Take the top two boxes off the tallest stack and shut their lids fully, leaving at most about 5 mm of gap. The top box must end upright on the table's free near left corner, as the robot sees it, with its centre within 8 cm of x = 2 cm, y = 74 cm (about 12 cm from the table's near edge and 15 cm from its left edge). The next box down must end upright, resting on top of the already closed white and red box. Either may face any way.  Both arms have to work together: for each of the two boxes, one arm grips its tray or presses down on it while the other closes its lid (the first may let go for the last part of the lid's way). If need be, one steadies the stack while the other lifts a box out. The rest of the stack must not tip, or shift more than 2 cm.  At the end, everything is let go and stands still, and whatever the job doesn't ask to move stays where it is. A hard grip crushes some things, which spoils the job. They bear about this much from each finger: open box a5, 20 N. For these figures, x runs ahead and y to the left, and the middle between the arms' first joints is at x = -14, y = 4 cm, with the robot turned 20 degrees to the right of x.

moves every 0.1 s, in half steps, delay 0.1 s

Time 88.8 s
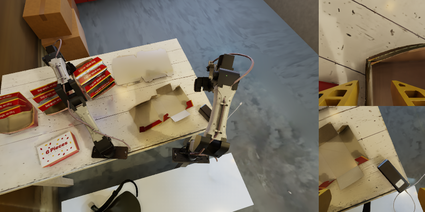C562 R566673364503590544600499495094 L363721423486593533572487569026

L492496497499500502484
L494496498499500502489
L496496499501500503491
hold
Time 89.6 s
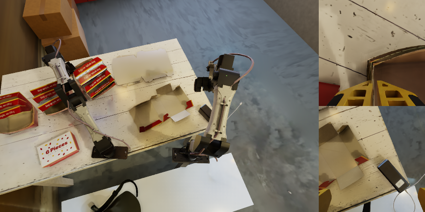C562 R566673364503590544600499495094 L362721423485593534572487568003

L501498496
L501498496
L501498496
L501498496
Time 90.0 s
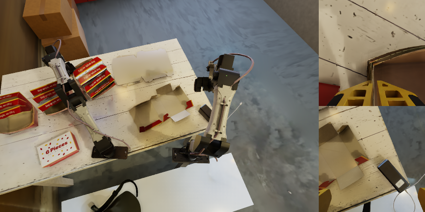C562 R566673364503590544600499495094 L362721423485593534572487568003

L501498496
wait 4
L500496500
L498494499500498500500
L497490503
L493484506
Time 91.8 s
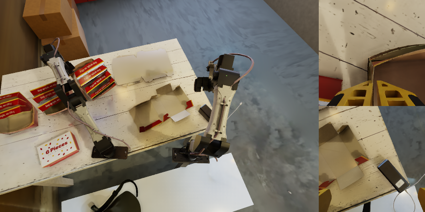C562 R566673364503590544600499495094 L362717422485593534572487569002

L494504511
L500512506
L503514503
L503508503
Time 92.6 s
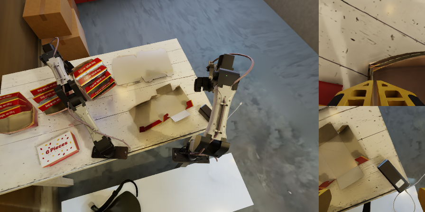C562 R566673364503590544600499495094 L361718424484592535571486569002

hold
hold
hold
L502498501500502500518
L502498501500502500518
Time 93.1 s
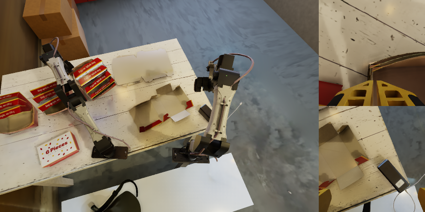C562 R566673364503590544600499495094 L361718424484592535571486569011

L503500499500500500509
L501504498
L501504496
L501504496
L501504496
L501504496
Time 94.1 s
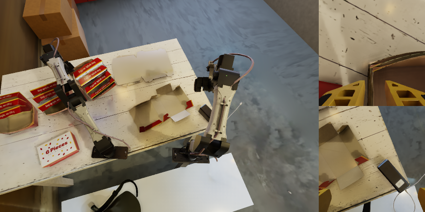C562 R566673364503590544600499495094 L361719423485593534571486569020

L500492500
L500492500
L500492500
L500492500
L500490500
L500490500
L500490500
L501496498505500498500
L503502499507500492500
L507504498508502490500
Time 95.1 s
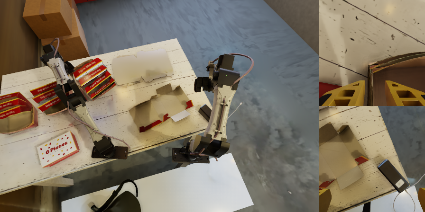C562 R566673364503590544600499495094 L361719424485592535571485569020

L506508496509500486500
L503510492507500486500
L501506492507498488500
L499500497505500491500
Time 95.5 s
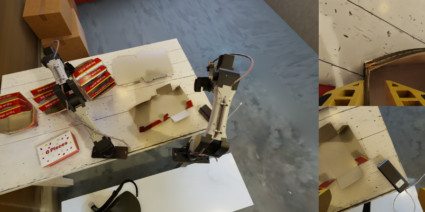C562 R566673364503590544600499495094 L362722423491592538570479568020

L499496497504500495500
L498494499
L497494497
L495494496
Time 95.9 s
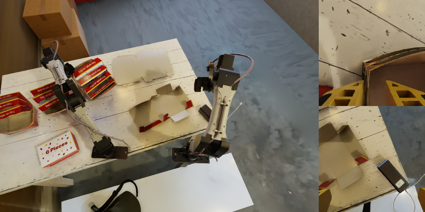C562 R566673364503590544600499495094 L363722423493592539570477567020

L495494496
L497496497
hold
hold
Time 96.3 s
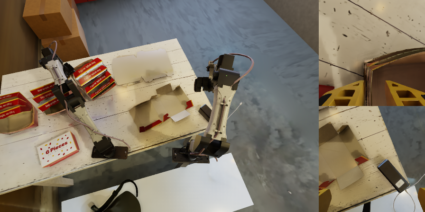C562 R566673364503590544600499495094 L362721423493591540570476568020

hold
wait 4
L501500496
L503500491
L503500492
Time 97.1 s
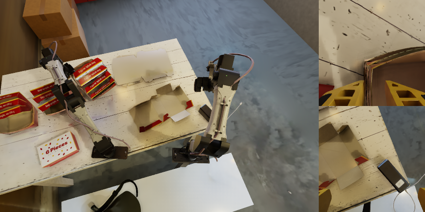C562 R566673364503590544600499495094 L363722422493592540570476568020

L499496496
hold
L498500499499502502500
L498500499499502502490
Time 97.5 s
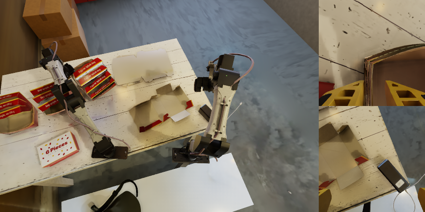C562 R566673364503590544600499495094 L363721422493591540570476568020

L498500499499502502490
L498500499499504502491
L498500499499504502495
hold
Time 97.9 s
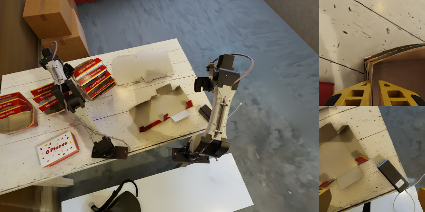C562 R566673364503590544600499495094 L363721422493591540570476567002

hold
hold
hold
L498500499500498500500
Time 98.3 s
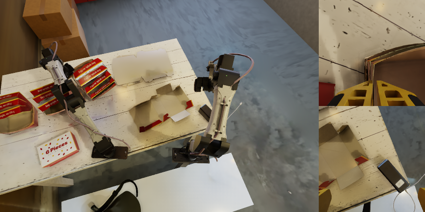C562 R566673364503590544600499495094 L363721422493591540571477567002

L497500501501496498500
L497496501
L497494501503496497500
L497486503503496497500
L496480505
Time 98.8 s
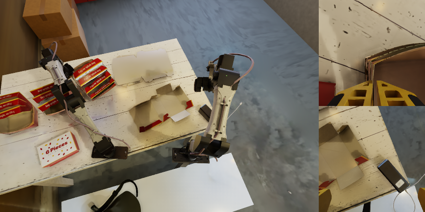C562 R566673364503590544600499495094 L363721421493592540571476567002

L495480507
L497490509
L499504508
L502506507
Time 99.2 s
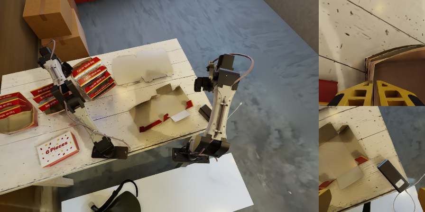C562 R566673364503590544600499495094 L362718421493591541570476567002

L502506507
L502506507
L502508507
L502510505
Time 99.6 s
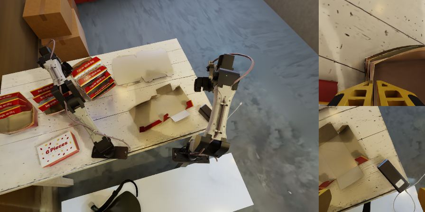C562 R566673364503590544600499495094 L362716422492591542570475567002

L503514503
L501516503
L501514503
L502512501
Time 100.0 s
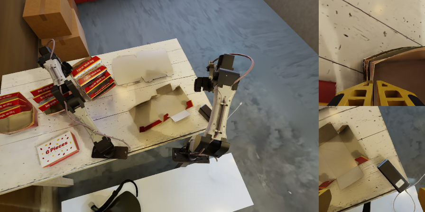C562 R566673364503590544600499495094 L362718422493591541569475567002

L502506501
hold
hold
L500494500
L499486502497500503500
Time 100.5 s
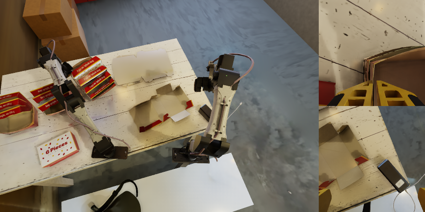C562 R566673364503590544600499495094 L362718422494591541569475568002

L497472503498500506500
L494460504498500510500
L493446502503500514500
L494436504506500517500
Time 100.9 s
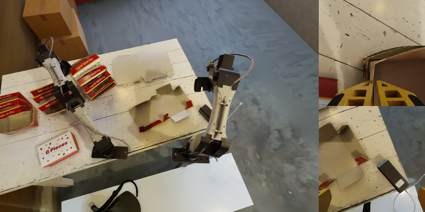C562 R566673364503590544600499495094 L361713422492591541569476568002

L497424501510500519500
L499402502517500523500
L504410501516500521500
L508420496511502517500
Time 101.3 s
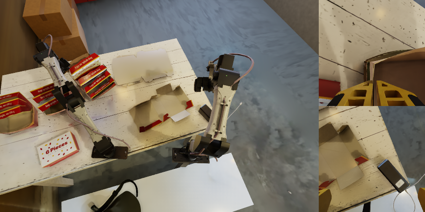C562 R566673364503590544600499495094 L360707423486588545570477567002

L511444493505502510500
L508466495502502507500
L507466498504502508500
L506466500505502508500
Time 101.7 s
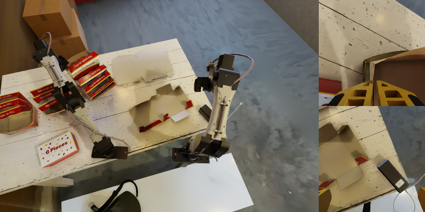C562 R566673364503590544600499495094 L360704422485588545570477567002

L506466500505502508500
L505470498504502506500
L504484495
L501502496
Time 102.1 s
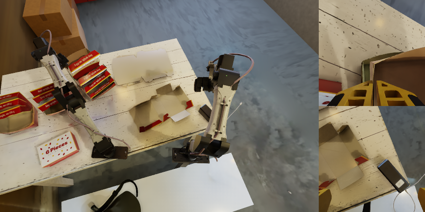C562 R566673364503590544600499495094 L361698423482586549572477566002

L501512498
L501512498
L500508500
L500506500
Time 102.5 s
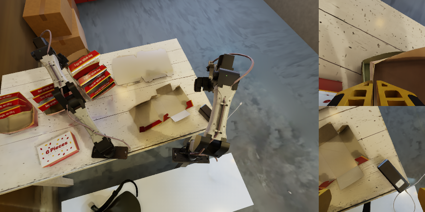C562 R566673364503590544600499495094 L361699422482586548572478566002

L500504500
L500504500
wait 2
L500468500507498505500
L500432500513498511500
L504388495521498518500
L507352492530496524500
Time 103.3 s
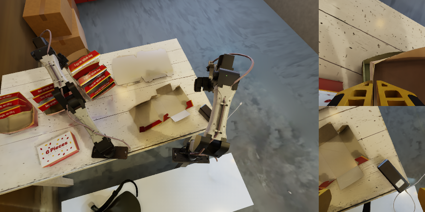C562 R566673364503590544600499495094 L361696422480585549572479566002

L519336477530492524500
L532344459525488520500
L544392444514486509500
L549440437503484499500
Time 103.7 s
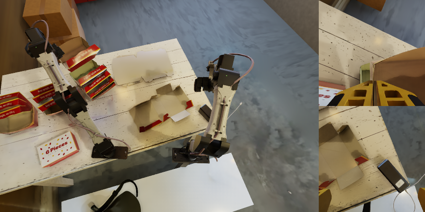C562 R566673364503590544600499495094 L366670417469573561574479564002

L547472436494482493500
L528492459494486493500
L528494457496486494500
L535494445495484492500
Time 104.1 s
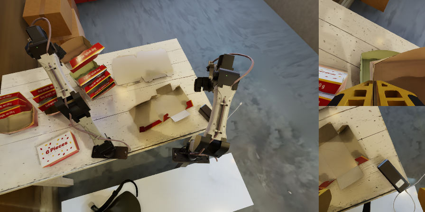C562 R566673364503590544600499495094 L373666408467576557570479568002

L548486432493482491500
L534480453498486495500
L529484451499484496500
L530500441496484492500
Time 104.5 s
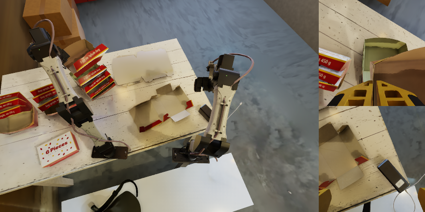C562 R566673364503590544600499495094 L380663399466578553566480572002

L539506429493482489500
L527500450498486493500
L525498449499484496500
L526510441498484493500
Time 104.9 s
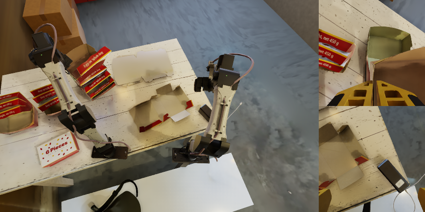C562 R566673364503590544600499495094 L386663389466580549562480576002

L532516429496482492500
L523508449498486495500
L521508448499484496500
L521518442498484493500
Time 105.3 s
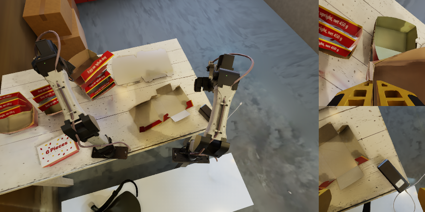C562 R566673364503590544600499495094 L391664378465581547557479579002

L526526429496482492500
L517514449500484494500
L515514446499484496500
L517522440496484492500
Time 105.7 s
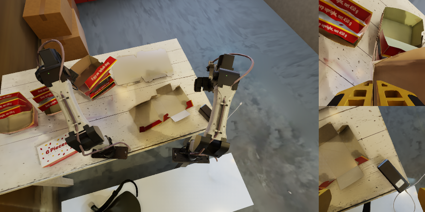C562 R566673364503590544600499495094 L395666369465582545553478582002

L522526427495482492500
L512516449498484495500
L512518449499482496500
L515530442496482492500
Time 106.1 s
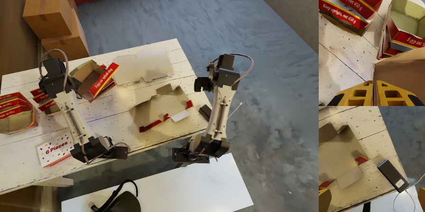C562 R566673364503590544600499495094 L401669358465583543549477584002

L520538428495480490500
L510524450498482493500
L507536458498482493500
L507554458495482492500
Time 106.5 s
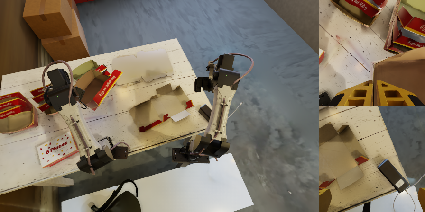C562 R566673364503590544600499495094 L405673348465584541545476586002

L508568450493482491500
L504572459495482492500
L502578471496484492500
L502582477497484490500
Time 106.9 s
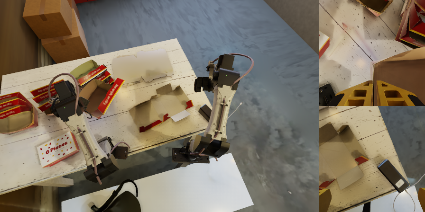C562 R566673364503590544600499495094 L408683341465586538540477589002

L498560487495486492500
L497558490495488492500
L494566498496488492500
L498586493495488490500
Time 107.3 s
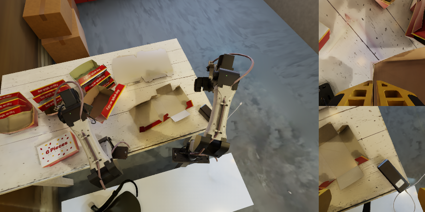C562 R566673364503590544600499495094 L408696339466587535537478590002

L498562493497490490500
L498560493497490490500
L498568499499490491500
L502586494495490490500
